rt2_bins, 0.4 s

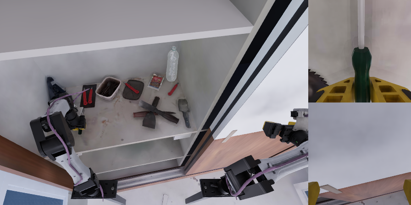R 191 -480 310, 84 1 -54, -2 -100 -4, 94. L 308 439 43, -2 0 -100, 13 -99 0, 16. Camera -109 35 906, 57 -2 -82, -1 -100 1

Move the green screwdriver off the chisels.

0 128 128 128 128 128 128 0 128 129 118 128 128 128 231
